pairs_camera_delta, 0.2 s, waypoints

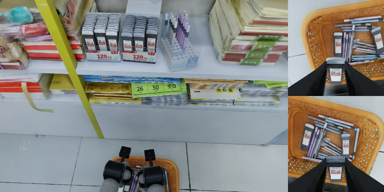R 34 359 859, -2 41 91, 99 -12 7, 32. L -93 349 863, 5 43 90, 98 18 -13, 32. Base. Camera 1078, 0 -56 -83

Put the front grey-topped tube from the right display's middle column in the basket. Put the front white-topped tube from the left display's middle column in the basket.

R: position x=+0 y=+1 z=+0 rotation rx=+0.0 ry=-0.2 rz=-0.1 grip=-6 | L: rotation rx=+0.5 ry=+0.3 rz=-0.3 grip=-6 | base forward=+0 left=+0 turn_left=+0.0
